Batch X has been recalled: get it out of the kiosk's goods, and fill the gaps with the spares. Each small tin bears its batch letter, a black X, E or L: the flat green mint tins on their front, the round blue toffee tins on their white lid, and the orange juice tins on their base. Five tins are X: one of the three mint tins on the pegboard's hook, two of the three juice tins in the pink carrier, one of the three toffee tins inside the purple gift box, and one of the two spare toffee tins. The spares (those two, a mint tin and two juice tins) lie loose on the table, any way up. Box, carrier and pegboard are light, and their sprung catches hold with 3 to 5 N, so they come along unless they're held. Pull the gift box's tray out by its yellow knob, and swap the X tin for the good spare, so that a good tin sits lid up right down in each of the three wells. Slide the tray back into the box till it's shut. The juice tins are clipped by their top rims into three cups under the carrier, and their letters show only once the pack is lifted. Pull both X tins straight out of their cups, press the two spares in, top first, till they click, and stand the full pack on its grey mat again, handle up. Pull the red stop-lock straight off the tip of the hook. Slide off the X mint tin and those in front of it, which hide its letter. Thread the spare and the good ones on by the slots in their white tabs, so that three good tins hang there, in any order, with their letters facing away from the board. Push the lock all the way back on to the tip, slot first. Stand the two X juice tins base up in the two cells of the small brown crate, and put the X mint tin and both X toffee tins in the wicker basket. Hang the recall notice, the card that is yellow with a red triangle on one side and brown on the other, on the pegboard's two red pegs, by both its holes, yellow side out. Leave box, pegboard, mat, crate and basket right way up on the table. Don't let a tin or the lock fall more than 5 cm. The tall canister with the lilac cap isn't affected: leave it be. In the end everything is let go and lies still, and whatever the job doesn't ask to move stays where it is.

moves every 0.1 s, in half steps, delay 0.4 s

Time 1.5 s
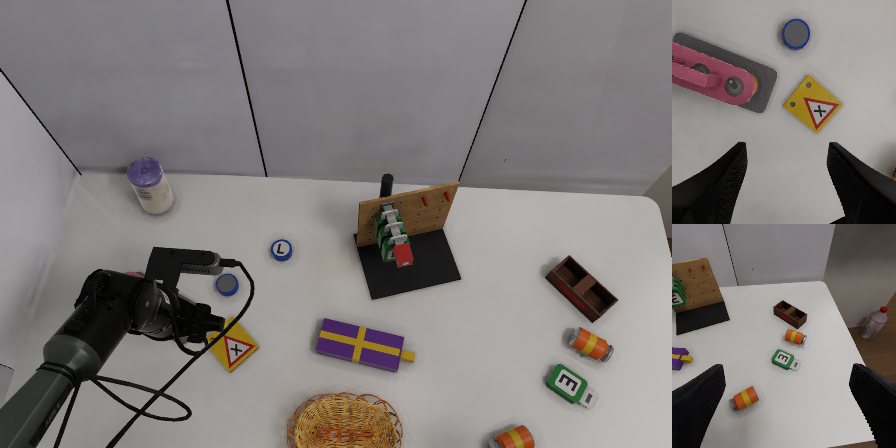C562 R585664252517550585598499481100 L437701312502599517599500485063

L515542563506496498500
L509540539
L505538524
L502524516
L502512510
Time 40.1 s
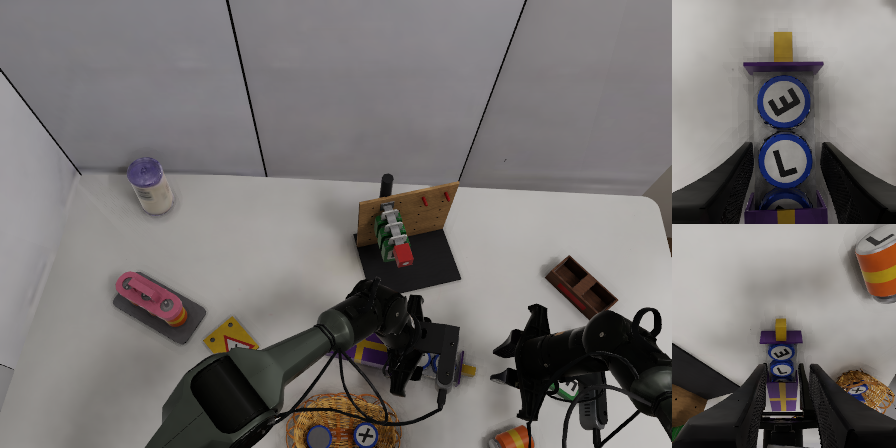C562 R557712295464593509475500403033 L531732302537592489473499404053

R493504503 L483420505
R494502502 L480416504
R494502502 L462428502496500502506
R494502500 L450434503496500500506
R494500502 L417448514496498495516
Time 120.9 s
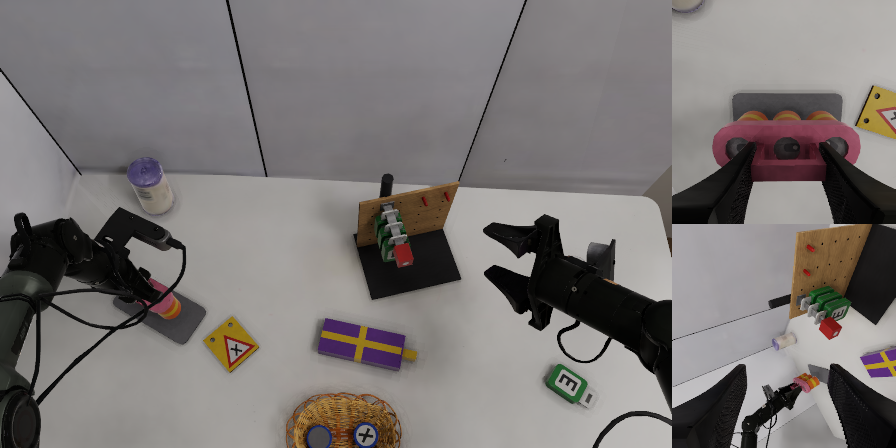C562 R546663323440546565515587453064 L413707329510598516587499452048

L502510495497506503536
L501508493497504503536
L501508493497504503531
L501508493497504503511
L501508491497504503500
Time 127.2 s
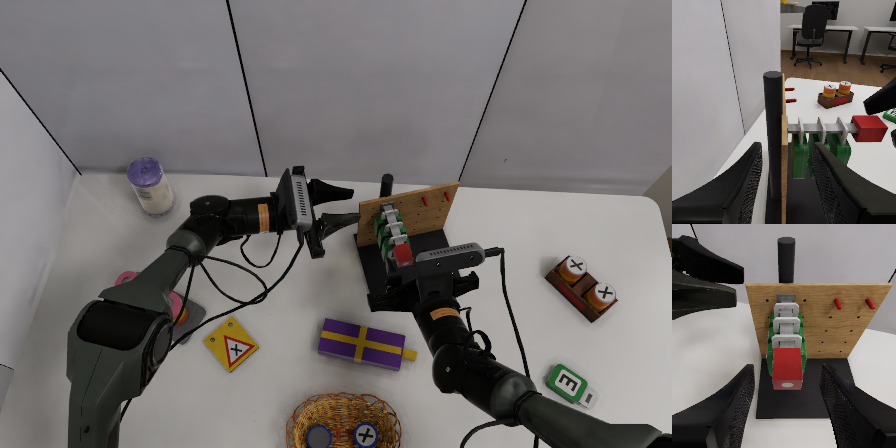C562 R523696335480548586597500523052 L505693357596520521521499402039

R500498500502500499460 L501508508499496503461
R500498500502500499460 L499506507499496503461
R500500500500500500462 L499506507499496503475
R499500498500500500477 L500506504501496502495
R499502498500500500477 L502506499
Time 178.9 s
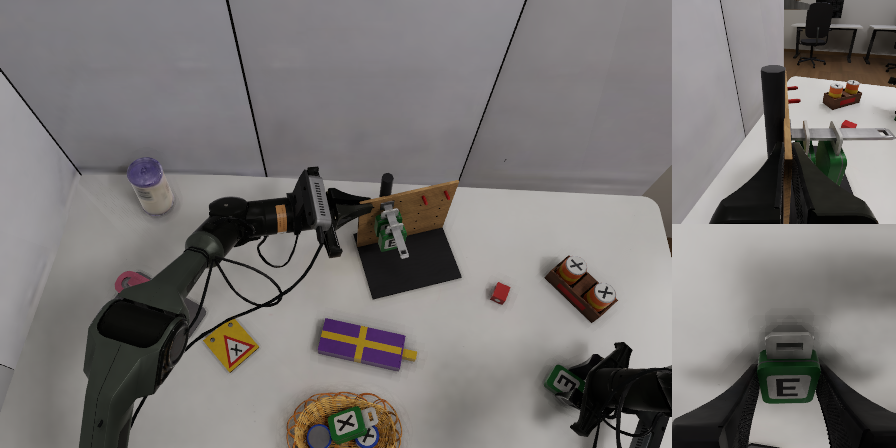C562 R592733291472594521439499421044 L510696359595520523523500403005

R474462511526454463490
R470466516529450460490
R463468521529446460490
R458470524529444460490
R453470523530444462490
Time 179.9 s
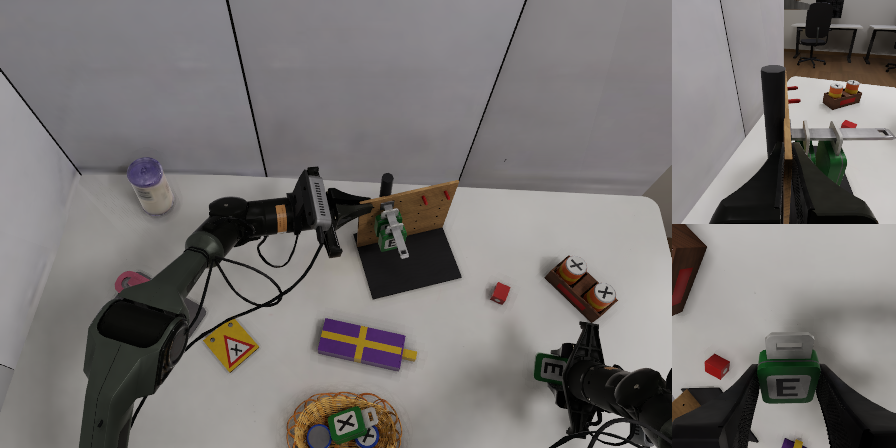C562 R582720296492592539488538408044 L510696359595520523523500403005

R436470534531442464490
R433468538533442463490
R431468539533444463490
R428470540533444463490
R428474540533448465490
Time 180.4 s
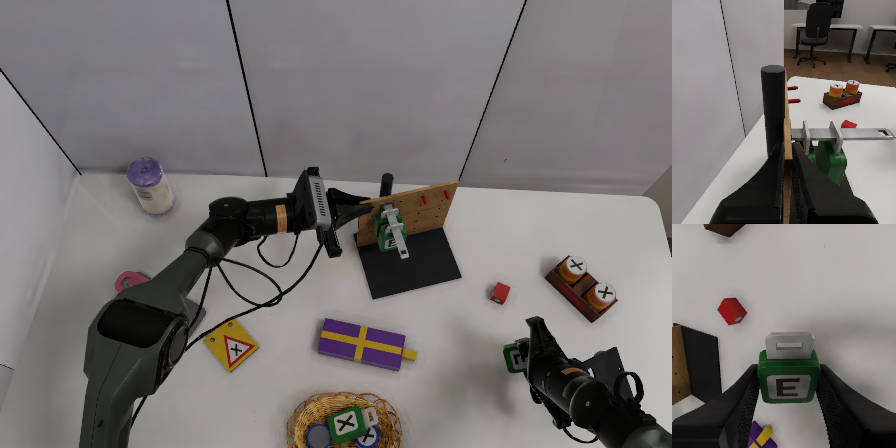C562 R570717301494585552532551420044 L510696359595520523523500403005

R424474542535450464490
R419470544537450463490
R416468547541450462490
R416464554543452461490
R415460556545454462490
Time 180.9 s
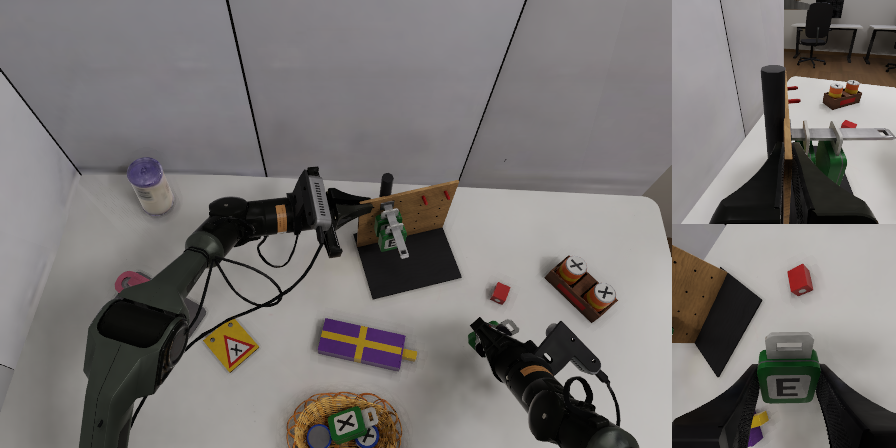C562 R556713308491575566571551451044 L510696359595520523523500403005

R414458559547456462490
R412458559549460461490
R418460559551464460490
R424460557553468459490
R442464554548476463490
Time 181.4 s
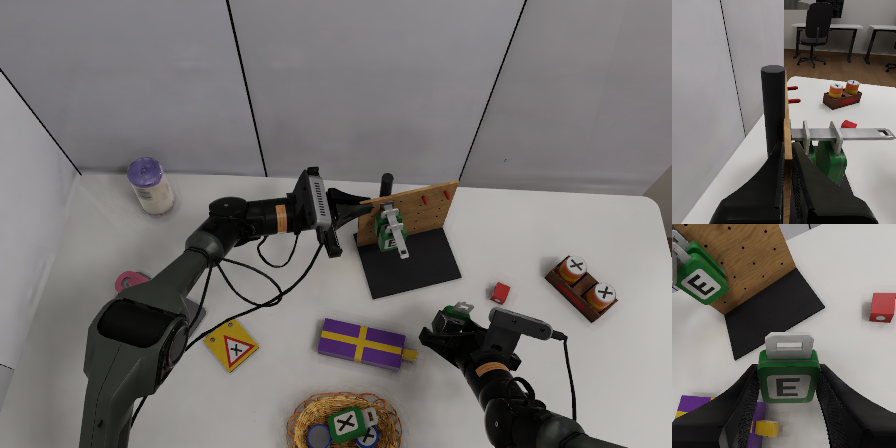C562 R540712315485561578593536489044 L510696359595520523523500403005

R456466550541482468490
R468468550527488482490
R475470551517492493490
R481472538511496500490
R488476524507498501490
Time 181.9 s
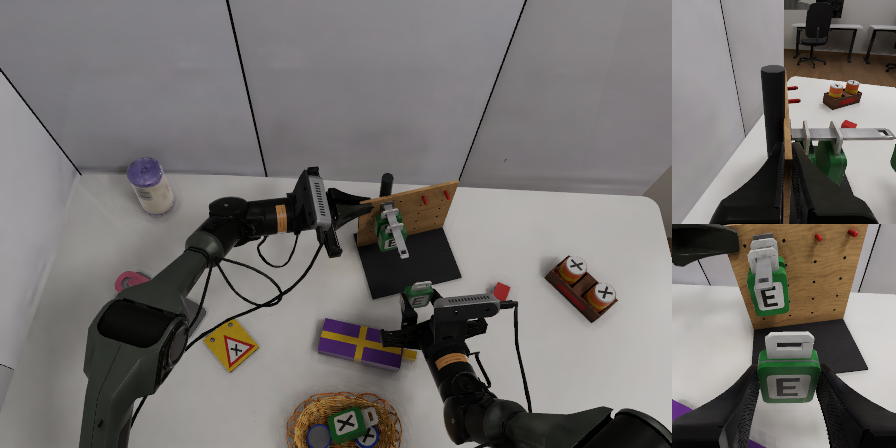C562 R528710325482542589598506517044 L510696359595520523523500403005

R492482512
R493484509
R494484511
R494482511
R495484509
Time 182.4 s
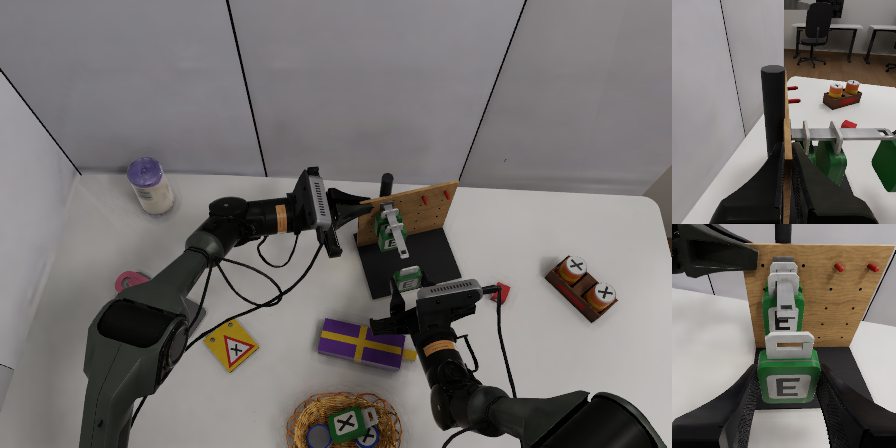C562 R524708331481536591598498521044 L510696359595520523523500403005

R497490503
R496490502
R498492501
R498492501
R498496501
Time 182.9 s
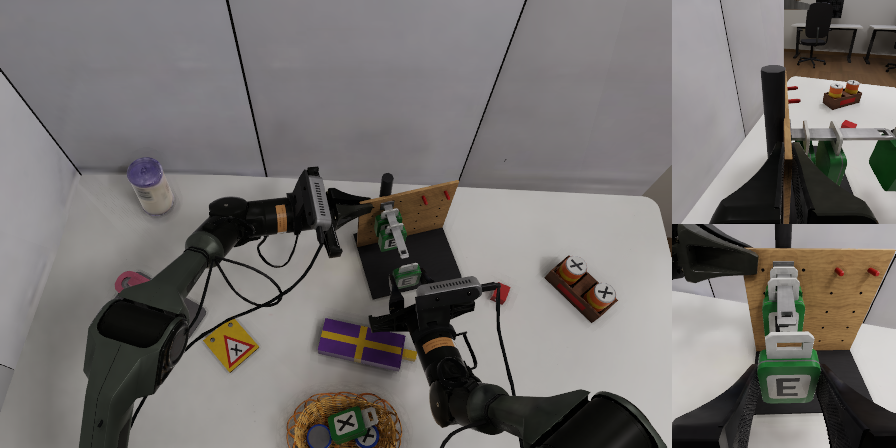C562 R524708332481535592598498521044 L510696359595520523523500403005

hold
hold
hold
R497500510
R497498520501500502490
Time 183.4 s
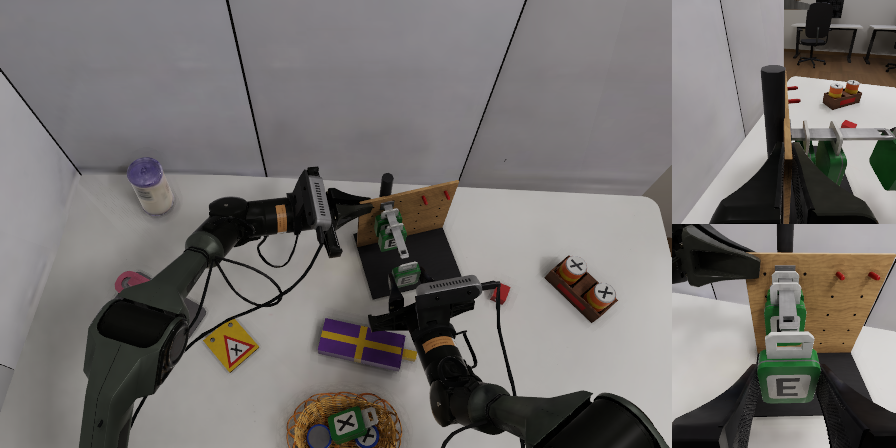C562 R524707332480535592598498522044 L510696359595520523523500403005

R495500526
R495506526
R496512517
R499514509
R499512507
R500512504
R500512504
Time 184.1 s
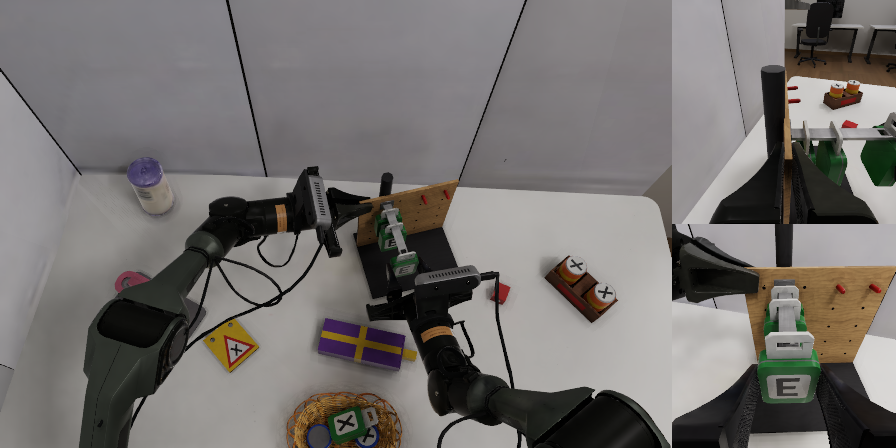C562 R523704336480533592598500522044 L510696359595520523524500403005

R500512504
R500510504
R500508504
R501506502 L502498495
R501506502 L502498495
R501506502 L502500495
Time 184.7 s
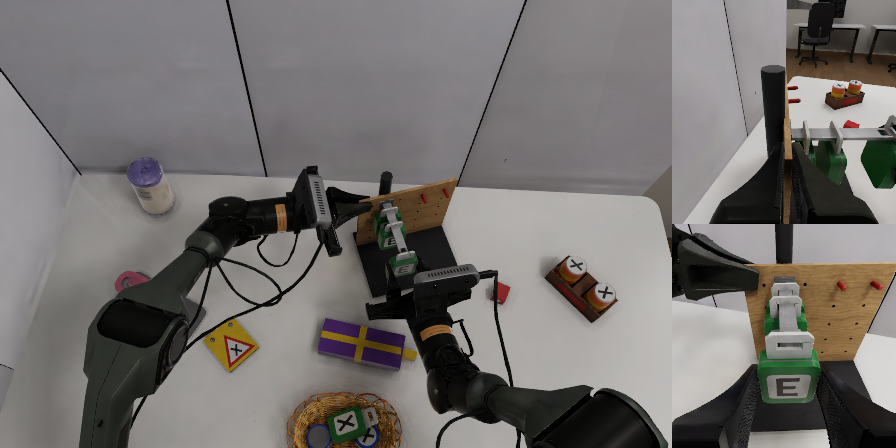C562 R523705337480534592598500522044 L510696360595520524524500403005

R501504502 L502500495
R501504502 L502500495
R501504502 L502500495
R501504502 L502498495
R501504502 L500500496
R501504502 L501500497
R501504502 L501500497
R500508506499498498490 L501498497
R502512510498496496490
R502510510 L501498497
R503508507 L504500494
R503504503 L504500494
R503502497
R502502495 L497500508
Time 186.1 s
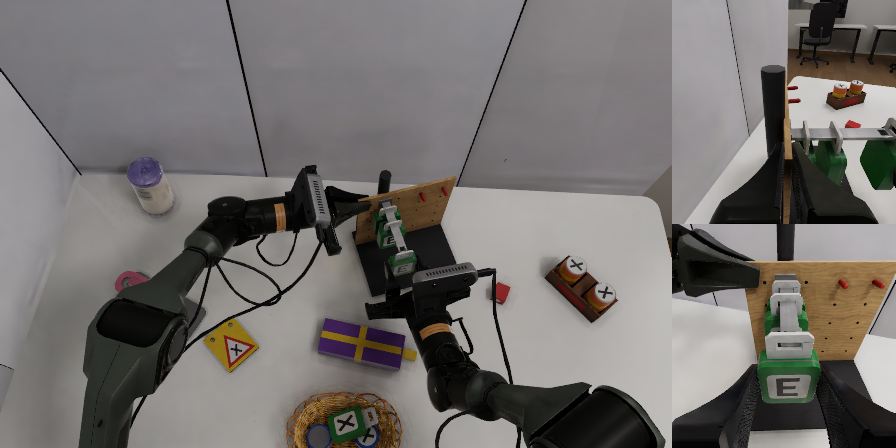C562 R522706338479534592597499523044 L509696360595520524525500403005

R502504495 L495500509
R500502496 L495500509
R500502496 L497500508
R500502496 L497500508
R500502496 L497500508
L496500506
L496500506
L496500506
L496500506
L496500506
L496500506
L497500503
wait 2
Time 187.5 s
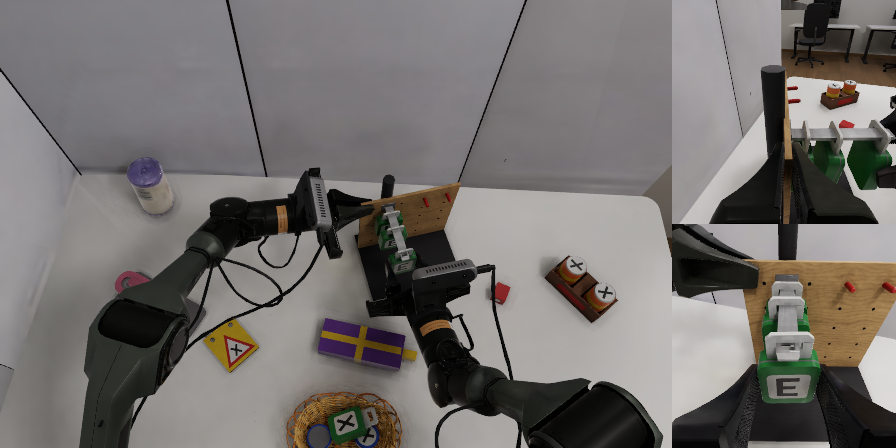C562 R523707338478534591597498524044 L510696358596520522522500402005

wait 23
R494494496
R486490493500504500490
R491494510
R495498530
R492496540
R491496541
R490496528
R492496518
R494496513
R494496511
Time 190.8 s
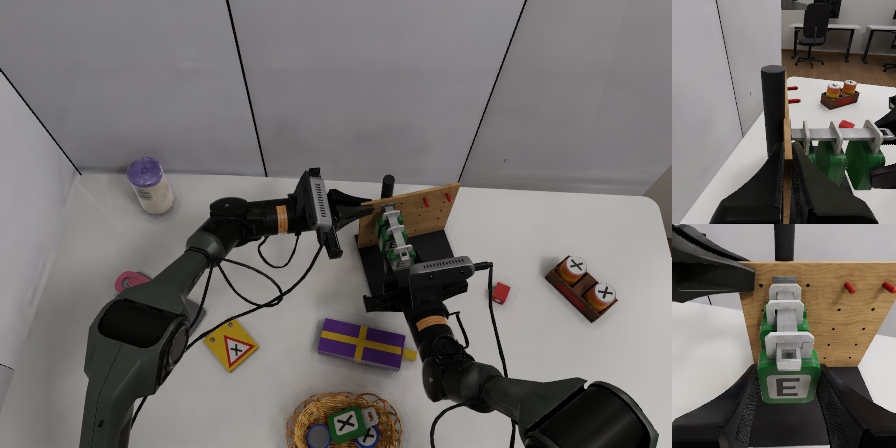C562 R522707341481536592598499521044 L510696358596520522522500402005

R494496511
R494496511
R495498509
R495498504
R497498503
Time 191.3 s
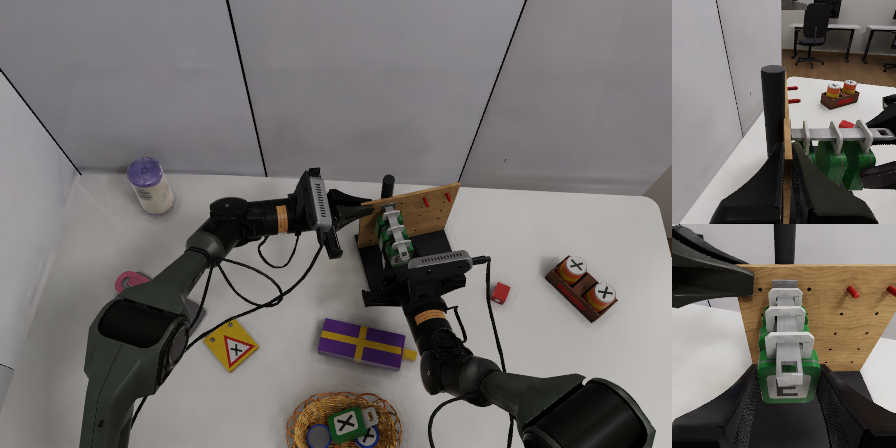C562 R522707342481536591598499521044 L510696358596520522522500402005

hold
hold
hold
hold
R500498500500502500520
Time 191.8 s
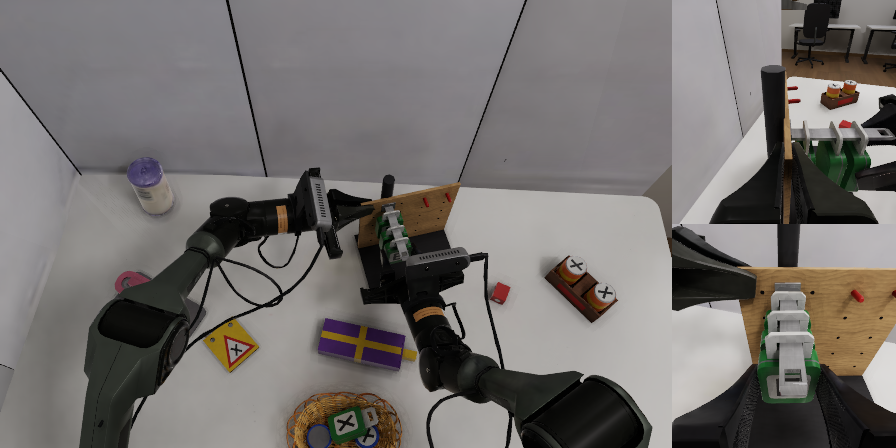C562 R521707344480535592598498522044 L510696358596520522522500402005

R500498500500502500520
R500498500500502500517
hold
hold
hold
hold
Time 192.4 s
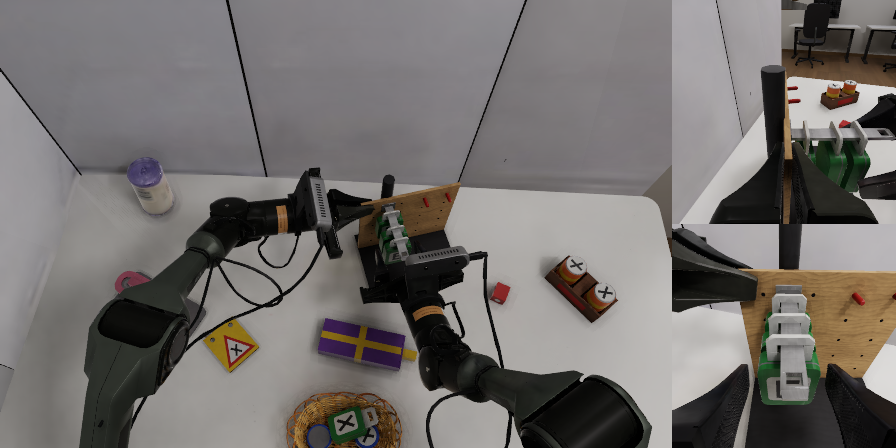C562 R521706344480535592598498522061 L510696358596520522522500402005

R502484478501500502500
R502468458503498503500
R510466433503500501500
R518470422503504501500
R542486407498514501500
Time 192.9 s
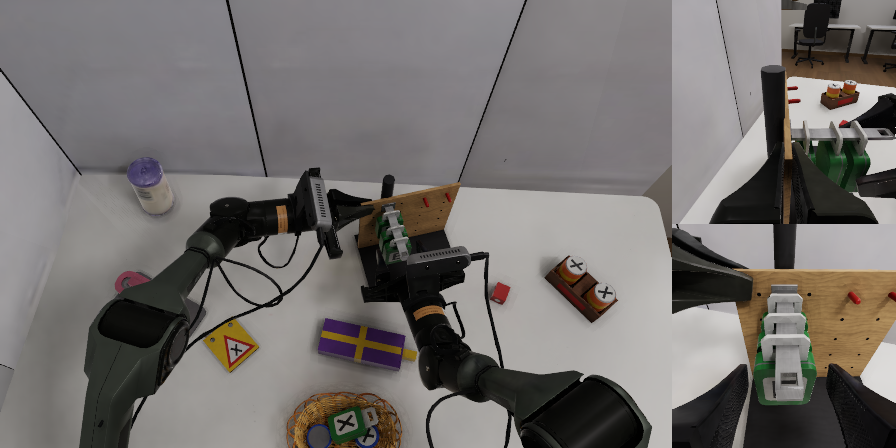C562 R521706344481535592598498521062 L510696358596520522522500402005

R565500394494522500500
R596518396492532501490
R617532405490538502490
R637542427490546502488
R645546443491548504493
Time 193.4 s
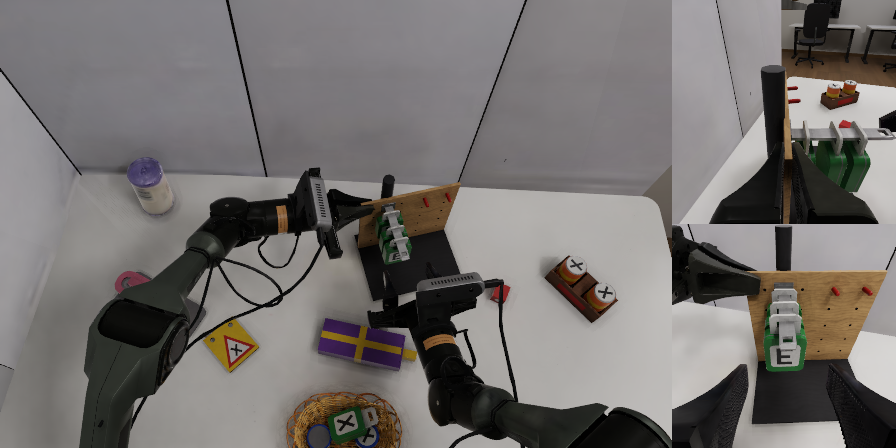C562 R525702330484535592598499518062 L510696358596520522522500402005

R640552471493548503500
R634558491493548503500
R603558525492542501500
R575554547492536501500
R540540561496526502500
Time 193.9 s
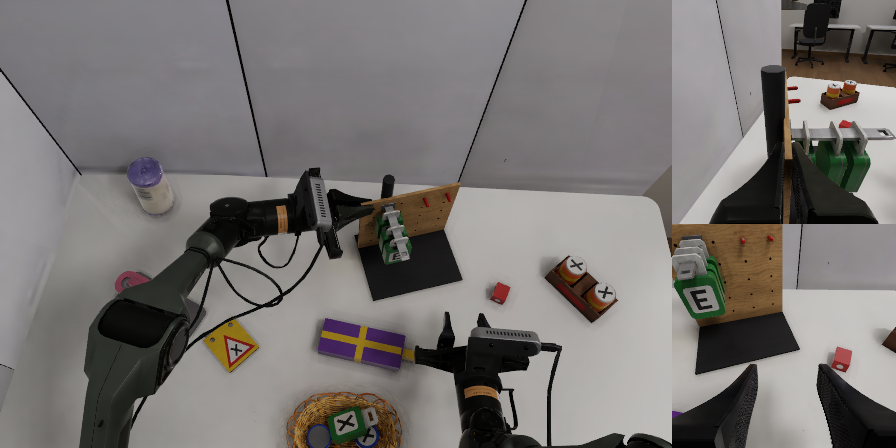C562 R549709314509542590600499491046 L510696358596520522522500402005

R520536559496516502500
R511534543496508500500
R512536530
R510526515
R505518507
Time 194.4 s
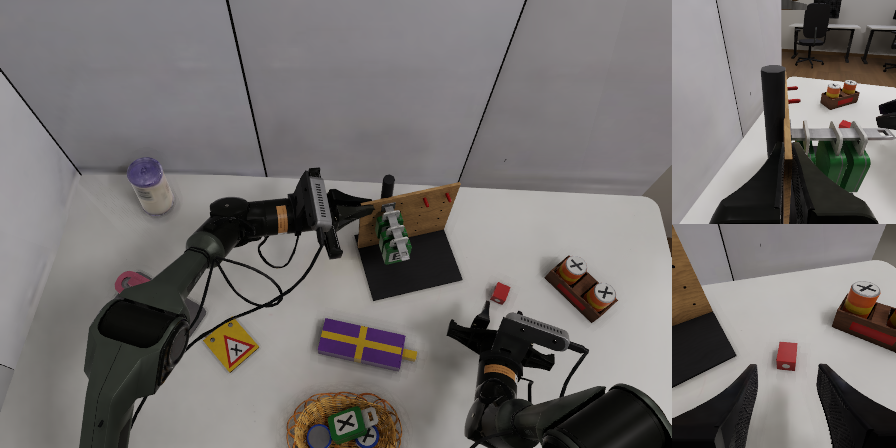C562 R565719321531546583594500465046 L510696358596520522522500402005

R499508503
R496506502
R498506501
R498506501
R497506499
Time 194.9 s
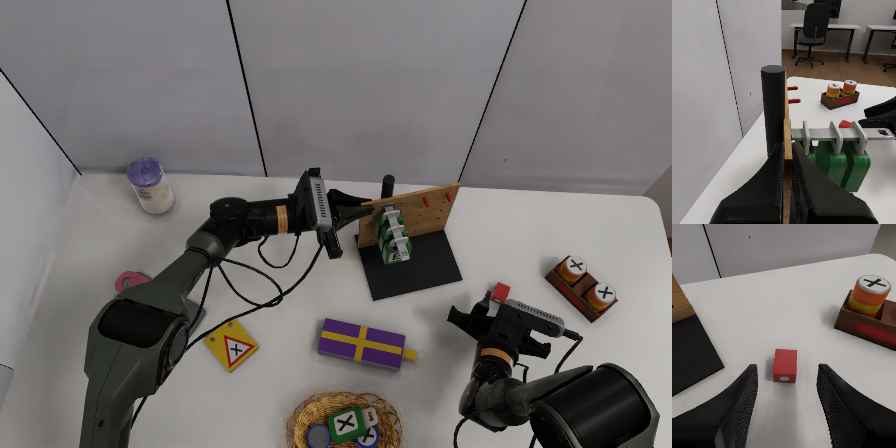C562 R567723326535547581592499461046 L510696358596520522522500402005

R497504499
hold
hold
R506512509500504500500
R514524518500510500500
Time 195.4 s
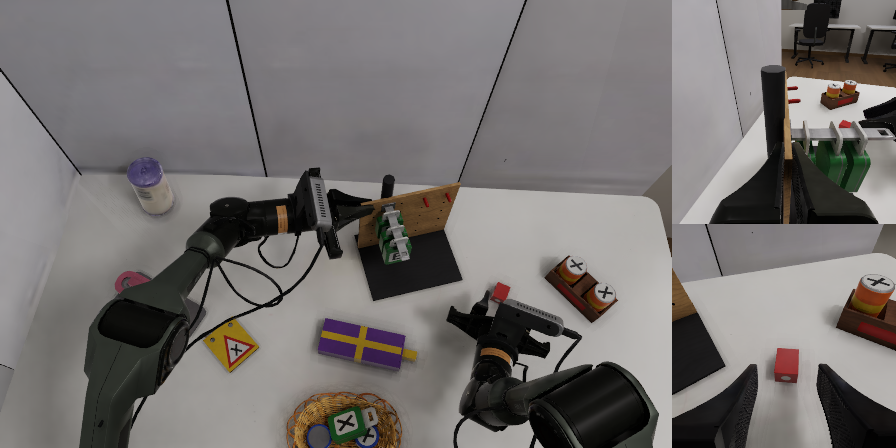C562 R567724326534547582593499462046 L510696358596520522522500402005

R518536527500512500500
R520540533501514502500
R519536527498514501500
R518530523498512501500
R512516513500508500500
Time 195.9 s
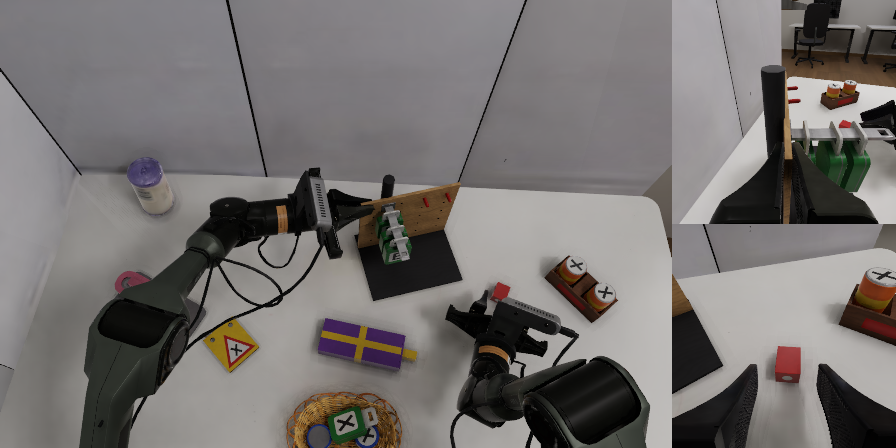C562 R567727328535548581592499461046 L510696358596520522522500402005

R507504506
R505498502502504499460
R506496500502502499460
R506496500502502499468
R506498500502504499477
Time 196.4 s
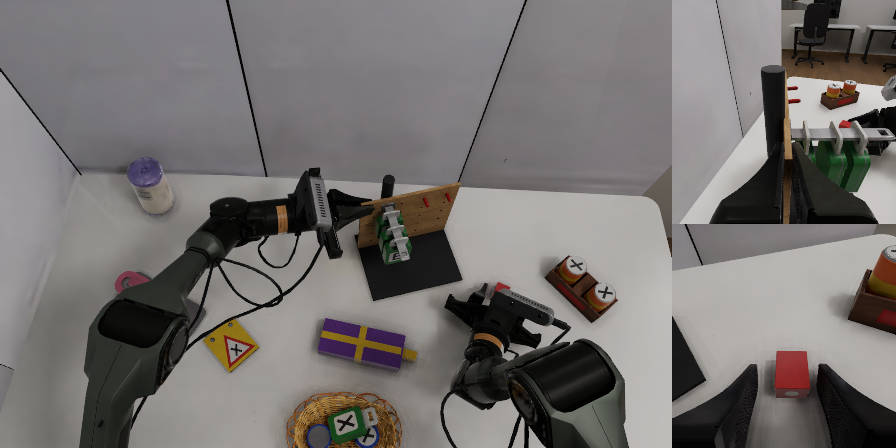C562 R569733333539548578590499456046 L510696358596520522522500402005

R506498500502504499477
R506496500501502497477
R506498500
R504498498
hold
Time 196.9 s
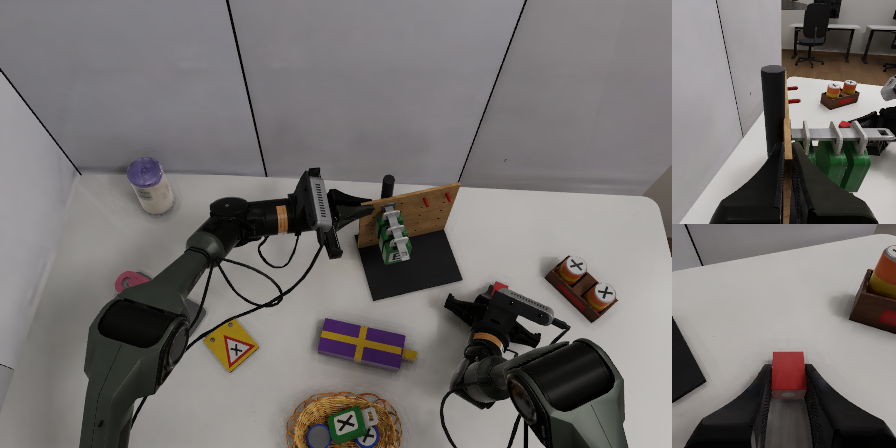C562 R569733334539548579590500456023 L510696358596520522522500402005

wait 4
R499476498
R498454496
R496434495500494500490
R491428493498488501490
R456430481496474502490
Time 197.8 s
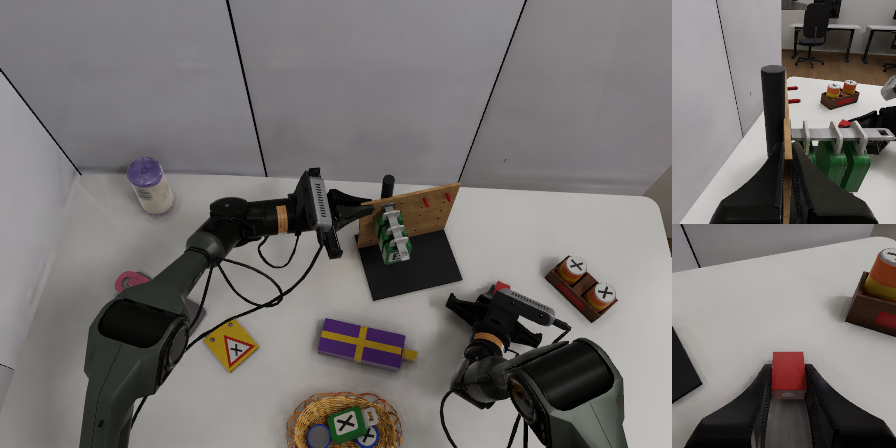C562 R570733334540547578589499455024 L510696358596520522522500402005

R422430473496460502490
R392434464496452502490
R371436459496448502490
R362436457496446502490
R357436456496446502490
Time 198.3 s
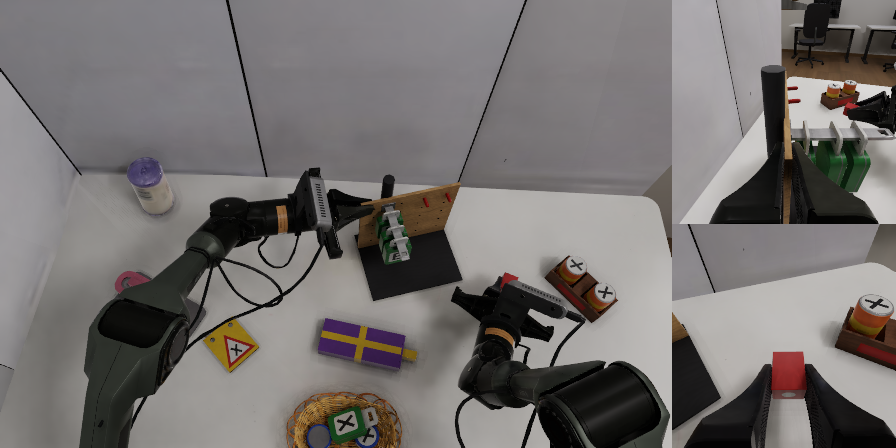C562 R569719332536546581592499460024 L510696358596520522522500402005

R356440465497444499490
R359444471497442499490
R390460495497450499490
R415466519500458500490
R443478534500472500490
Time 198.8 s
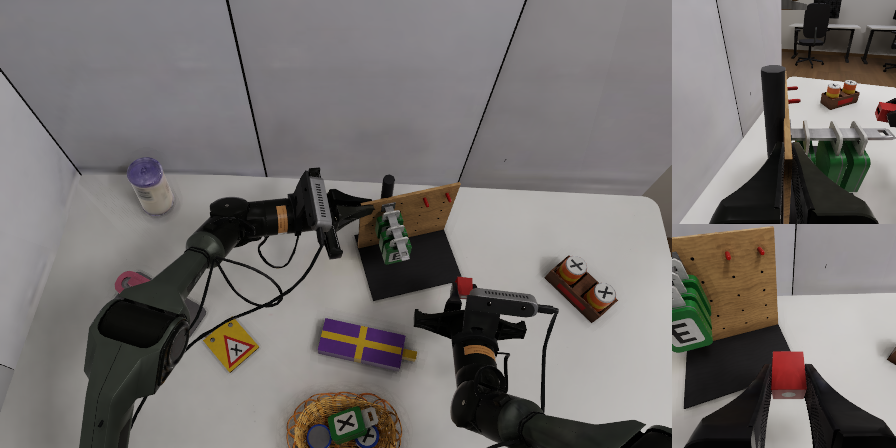C562 R544705325507547588600499493024 L510696358596520522522500402005

R466484540500484500490
R481494527498492501490
R488500513498494501490
R491502504
R490500502
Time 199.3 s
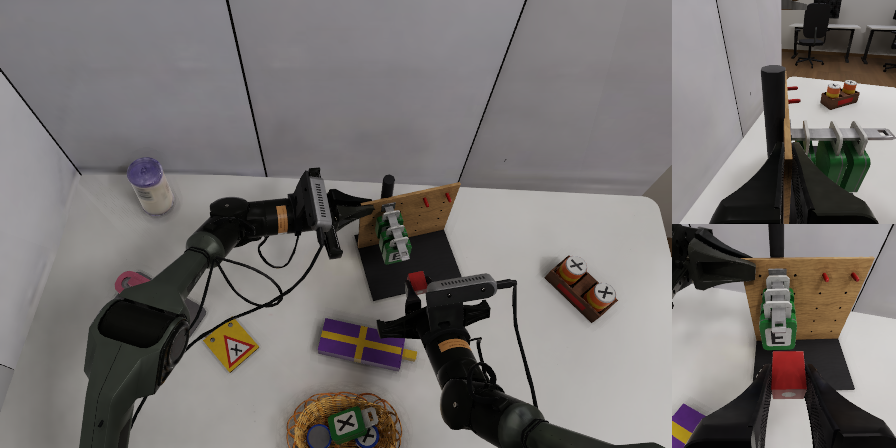C562 R527699325484548586598499519024 L510696358596520522522500402005

R492500501
R492500501
R494500500
R494500500
R498500501
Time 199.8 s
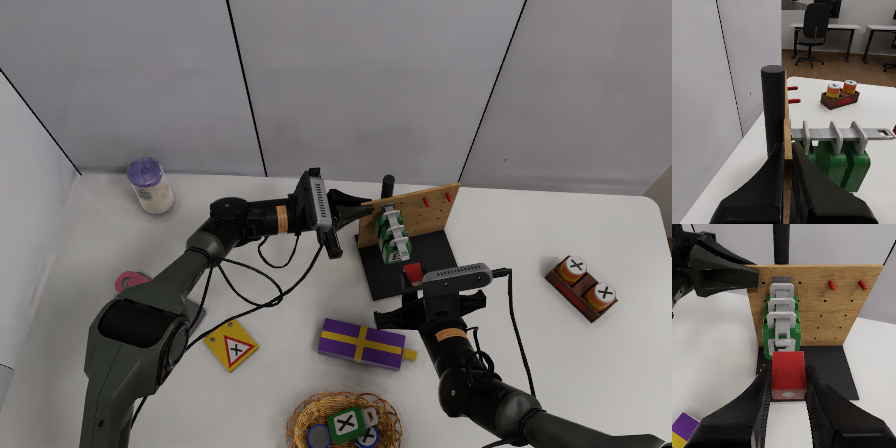C562 R525698329482547586598499521024 L510696358596520522522500402005

hold
hold
hold
R499500509
R499502518499502498490
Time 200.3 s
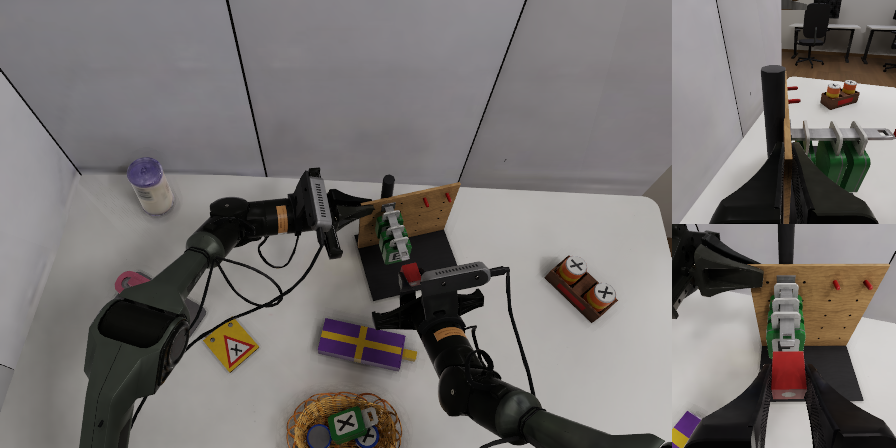C562 R524698329480548585597500523024 L510696358596520522522500402005

R497502525
R495500526
R498502516
R500502506
hold
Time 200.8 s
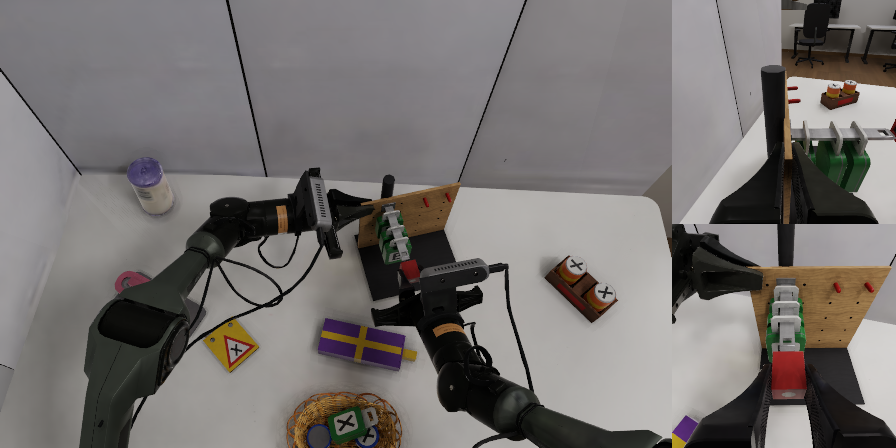C562 R524698331480548586597500523024 L510696358596520522522500402005

hold
hold
R499500509
R499500518
R496500528
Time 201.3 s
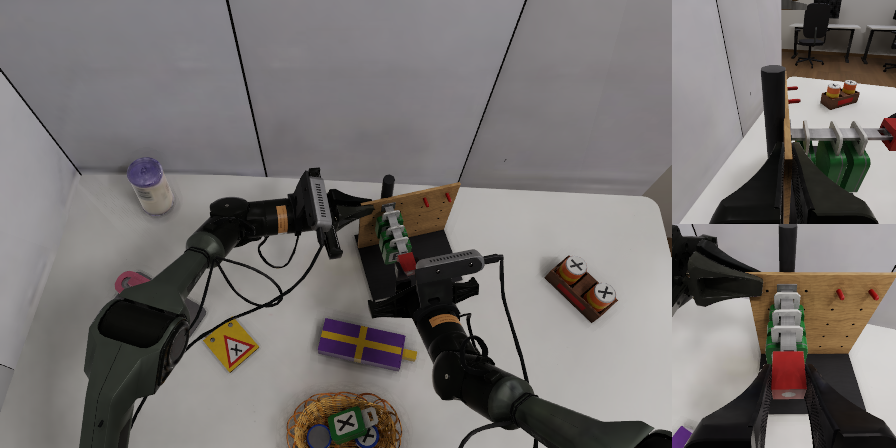C562 R523698333481548586597499523024 L510696358596520522522500402005

R496500532
R496498523
R498498512
R500500504
R502500504
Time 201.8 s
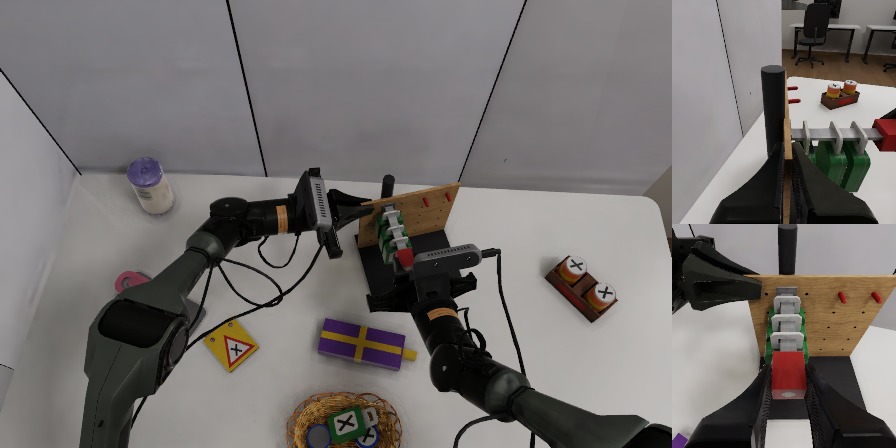C562 R523699336481549585597499522024 L510696358596520522522500402005

R502498504
R502498504
R500498504
hold
L503500497
L503500497
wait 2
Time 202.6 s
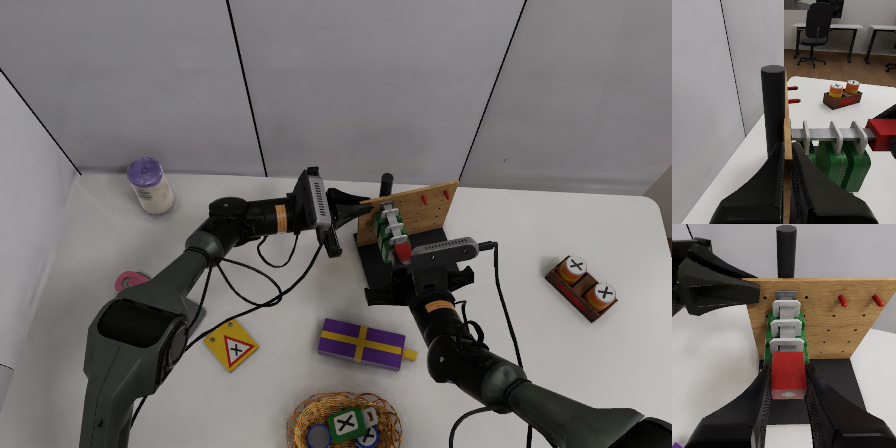C562 R522699338481549585597499522024 L510696359595520523523500403005

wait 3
R501498502500498500522 L502500499500502500530
R500500500500498500522 L502500499500502500530
R502500499500498500518 L502494499499500498522
R498504494 L503474503501500493500
R497506493 L503466503501500493500
R499506492 L503468503501500493500
R500506494 L503470503502500495500
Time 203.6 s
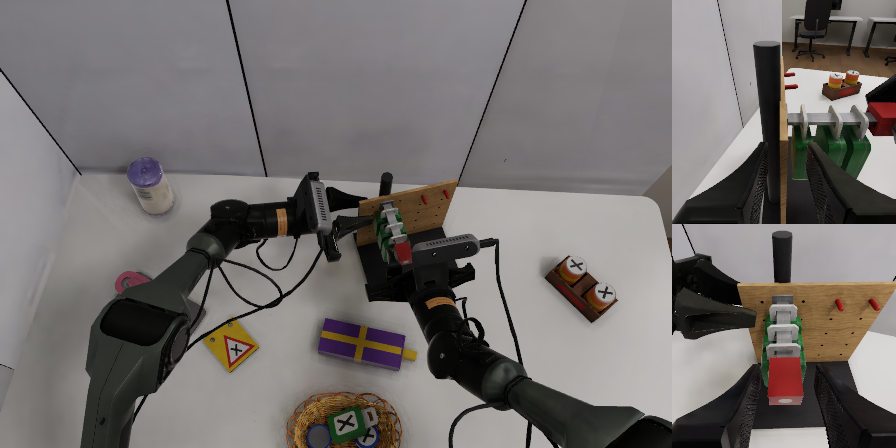C562 R523698339481548586598499522043 L510701358595524522522499403031

R500506494 L503476503
R500504496 L502484499
R500502496 L501494497
hold
R498482479 L472488496502500499500
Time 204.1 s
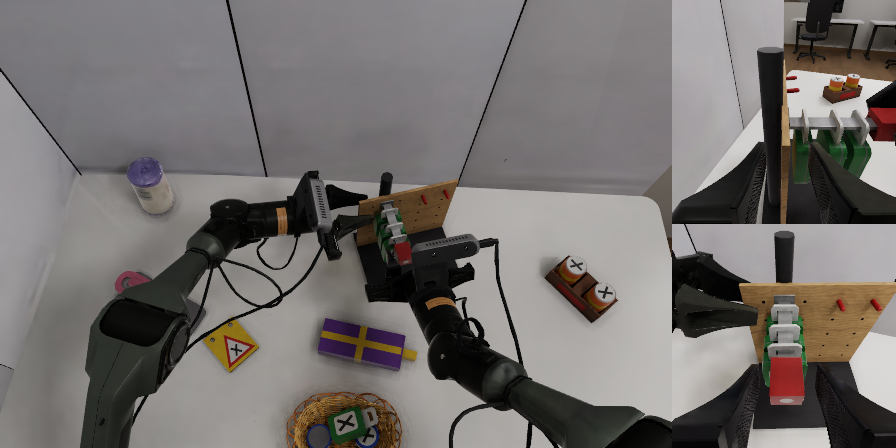C562 R522698339481548586597499523044 L510699359595522522523499403033

R494464459 L445474492504500500500
R501454450501500502500 L430470487
R504454446500500504500 L421474491503496501500
R520466459490504519506 L438492486488480507500
R529478471480510532506 L455506479476466510500
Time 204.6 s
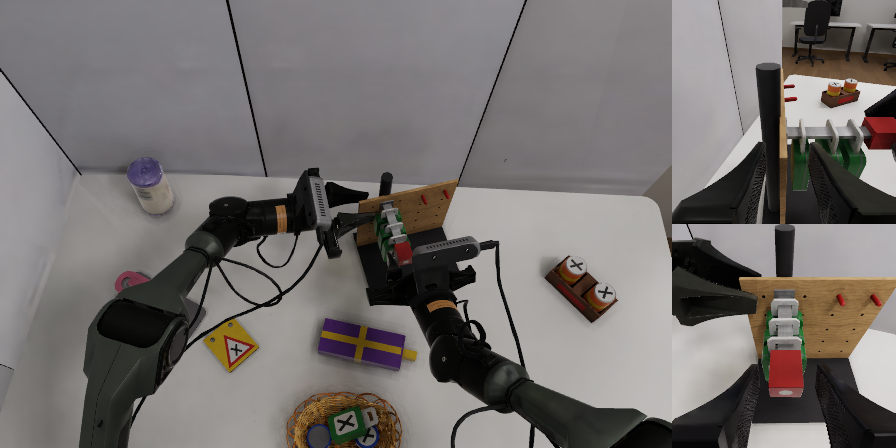C562 R523698337480549585597498523044 L509696358595521521522499402033

R539494478469516545515 L456518472466452512512
R549506482462522550512 L447524470460444514512
R555514486458526551517 L437532463457440515516
R556518490458528551511 L430538459455438516511
R558526494457530548515 L427544454455438516515
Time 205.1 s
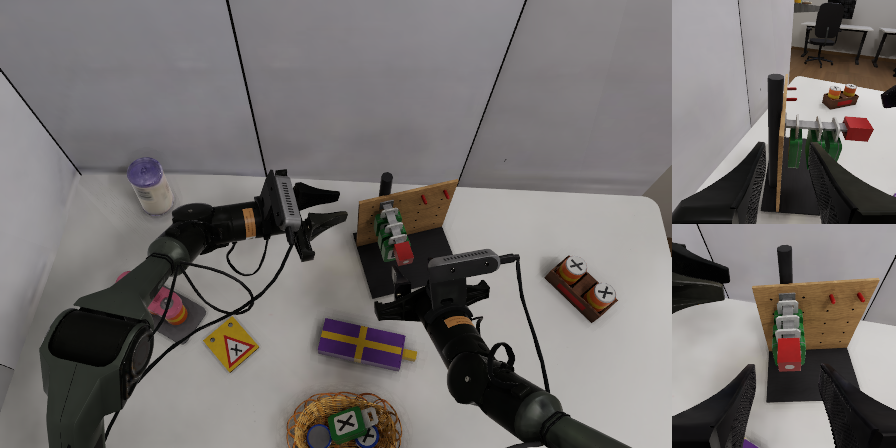C562 R525690329477551583597509521052 L498689354593523530532494406036

R559532496454534547510 L426548450455438516510
R558528500456536546511 L424550445455438516513
R559526502458538545507 L422550441455438516509
R562528503458536541500 L419550438455438516514
R564530502457534539500 L418550436455438516510
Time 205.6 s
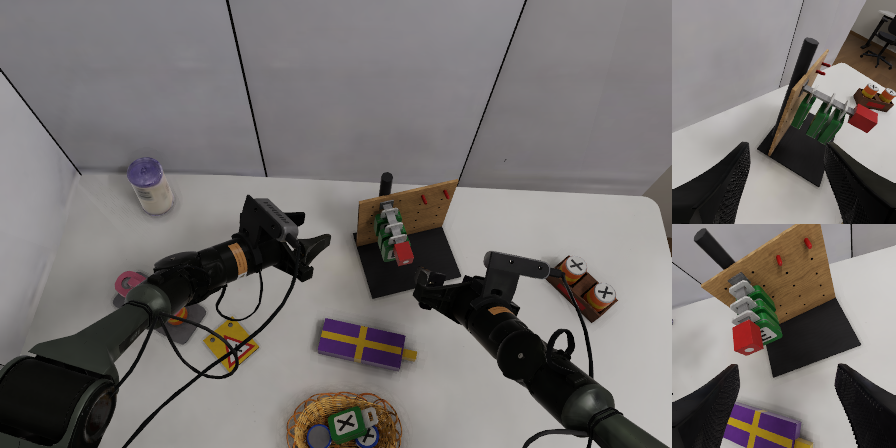C562 R537695326473566570590543495078 L486692345573542554567474430061

R564528502457536539500 L427548441459444517511
R563528500459536538500 L435544446465452514506
R556526499463532532500 L438542448466454516505
R549522499468528528500 L435544446463454515500
R538514502477522522500 L430548440459448517500
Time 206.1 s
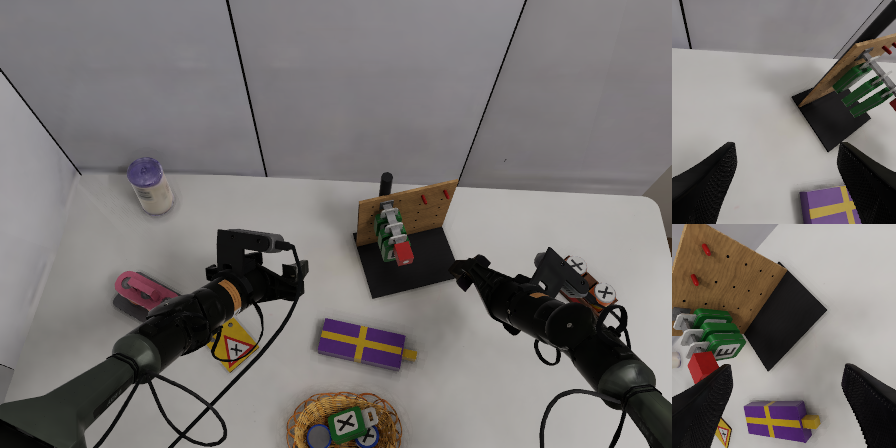C562 R550700325469577556568559456087 L473698333543564563590466473081

R529510501483516516500 L428552434456446518500
R516504502491508510500 L428552434454442521500
R506502504496504506500 L429550436454442519500
R502500506 L435548446456440518500
R500498506 L439552451454440519500
